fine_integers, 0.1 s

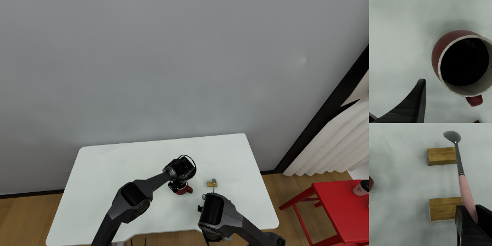R 241 -168 69, 71 -19 -68, -24 -97 2, 12. L 343 -13 124, 14 12 -98, 65 -76 0, 98. Camera -45 -29 1039, 65 -3 -76, -8 -100 -3
24065,-16815,6913,27569,-3301,11998,1188,34283,-1313,12444,-28791,-10582,-2620,9847

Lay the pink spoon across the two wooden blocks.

24326,-16502,7082,27556,-3340,12158,0,34780,-1434,12173,-28703,-11027,-2543,9970
